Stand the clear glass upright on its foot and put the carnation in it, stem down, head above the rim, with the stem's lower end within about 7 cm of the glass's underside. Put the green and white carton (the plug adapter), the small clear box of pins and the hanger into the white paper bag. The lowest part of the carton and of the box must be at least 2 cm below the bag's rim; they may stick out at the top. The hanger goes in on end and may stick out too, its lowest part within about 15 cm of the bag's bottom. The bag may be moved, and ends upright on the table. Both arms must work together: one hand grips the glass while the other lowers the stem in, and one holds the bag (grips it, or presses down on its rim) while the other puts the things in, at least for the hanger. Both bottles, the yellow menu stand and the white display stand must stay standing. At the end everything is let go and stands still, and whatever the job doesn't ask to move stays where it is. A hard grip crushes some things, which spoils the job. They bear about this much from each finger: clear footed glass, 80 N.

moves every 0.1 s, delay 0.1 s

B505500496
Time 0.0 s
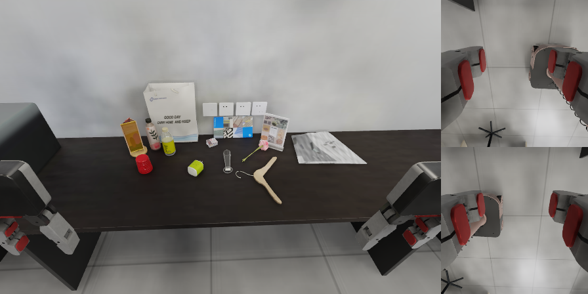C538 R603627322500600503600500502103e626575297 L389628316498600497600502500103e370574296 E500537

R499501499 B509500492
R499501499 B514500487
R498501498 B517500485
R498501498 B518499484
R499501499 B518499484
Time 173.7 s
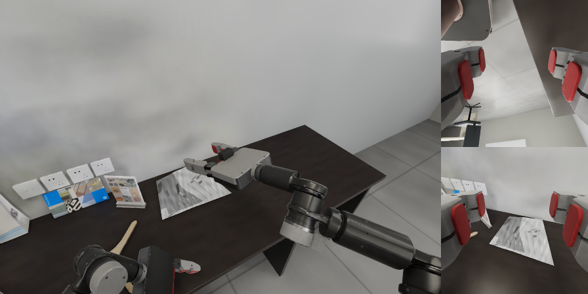C538 R483622392438537569574500567106e593601285 L471710319538591514497486599106e415626245 E500537

L443487543505499524500e511486535
L451482539506498520500e509487527
L462482530505498515500e507490520
L478488517503499509500e504493512
L493495507501500503500e502497506
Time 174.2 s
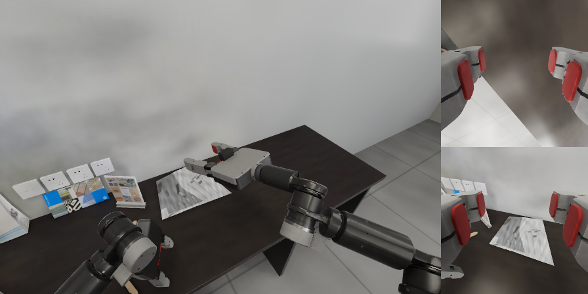C538 R483622392438537569574500567106e593601285 L448703336506597523501477597106e419621258 E500537

L499498502
hold
hold
hold
L493504499500500503500e500500499
L474512498500501509500e498502497
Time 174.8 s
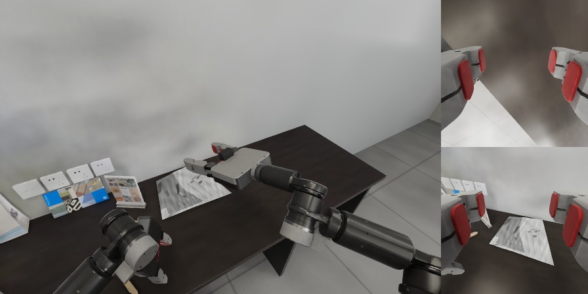C538 R483622392438537569574500567106e593601285 L447704336504597523501477597106e419621258 E500537

L451521496501502517500e494504494
L431524495502504525500e491507491
L418521495503508530500e489508489
L415513499503512533500e487508487
L420503503504515534500e487508487
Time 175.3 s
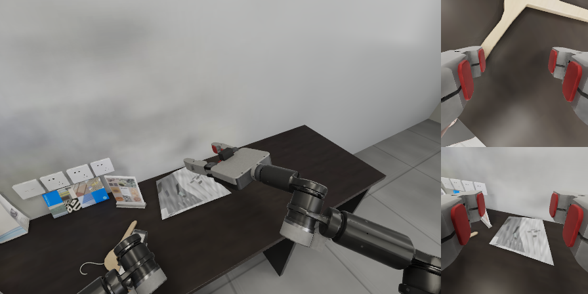C538 R483622392438537569574500567106e593601285 L410714335463588529523478595106e415624254 E500537

L433493508504519534500e487508486
L451488511504521532500e488506487
L469487513503521527500e489506487
L484490510502520522500e490505488
L493492507501516516500e492503491
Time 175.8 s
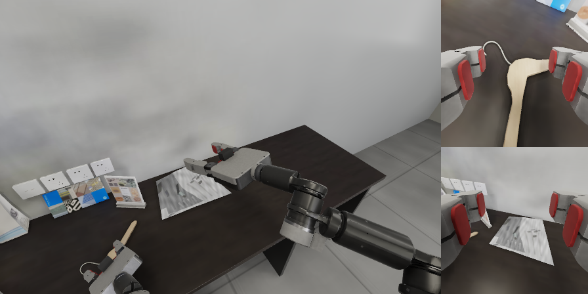C538 R483622392438537569574500567106e593601285 L386708341438557554563495578106e409627248 E500537

L498496504500510509500e495502495
L500499502500503503500e499500499
hold
hold
hold
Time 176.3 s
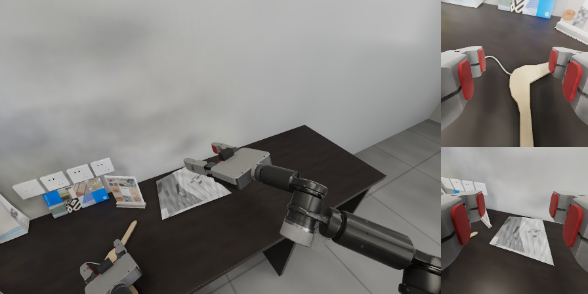C538 R483622392438537569574500567106e593601285 L386707342438552559569500572106e408627247 E500537

hold
L503502499501500502460
L505505498502501504460
L507506498502501504506
L507506499503501504494
L507505499503501504505
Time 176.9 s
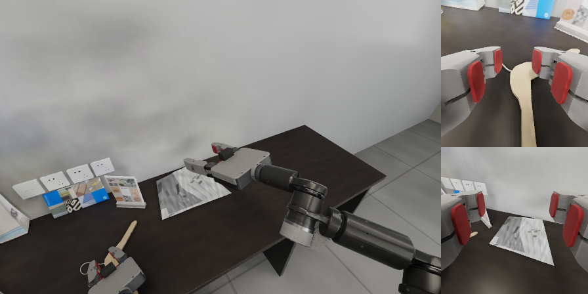C538 R483622392438537569574500567106e593601285 L388710341436546561570501572063e415625251 E500537

L507504499502501504500
L506503500501501504500
L504503502500501502505
L502503503
L501504502e502505501
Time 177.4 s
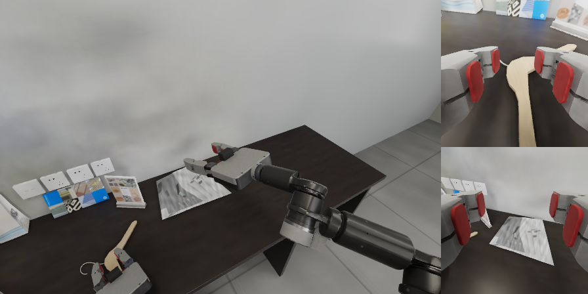C538 R483622392438537569574500567106e593602286 L390713340435543563571503570058e427619258 E500537

L501506500
L501504501
L500504501
L500505500
L500503500
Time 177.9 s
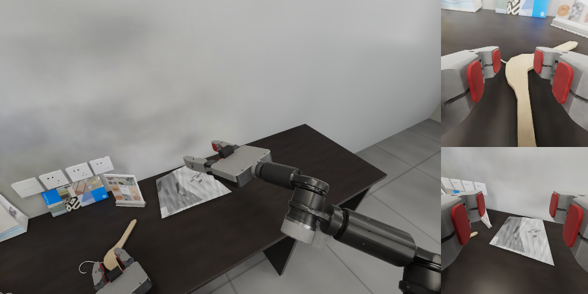C538 R483621396438537569575500567106e594602290 L391713345436542564571503570064e429619263 E500537

L501503501
L501503501
L501503501501499501505
L499503500
L500502501
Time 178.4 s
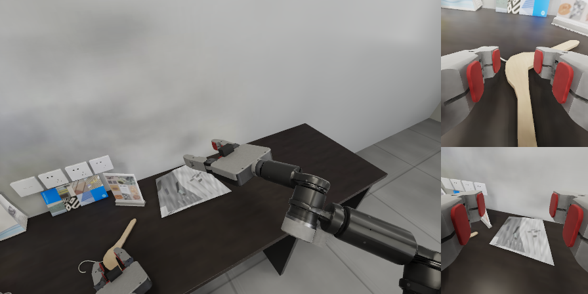C538 R483620396438537569575500567106e594601290 L391713345435542564571502570057e429619263 E500537

L500503500500500501506e496504499
L501504500e496506499
L501503500
L500503500500500500505
L500503501
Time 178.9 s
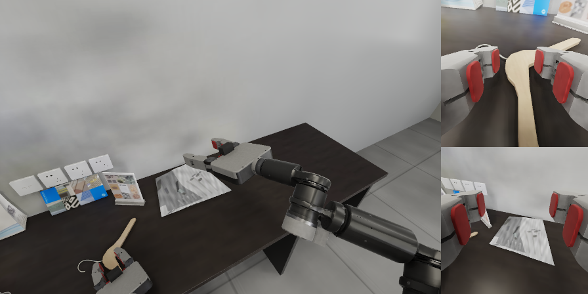C538 R485616394437537569574500567106e597598290 L393711341434542562570503571063e433617259 E500537

L500502501
L500501500501500500505
hold
hold
L500501500500499501505
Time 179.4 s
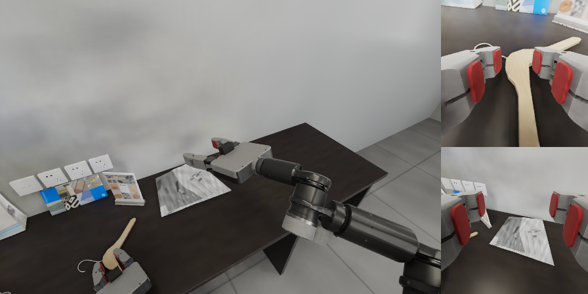C538 R485616394437537569574500567106e597598290 L393711341435542563570502571063e433617259 E500537

hold
L501502501e496500499
L500500500500500500505e496498499
Le498496499
hold
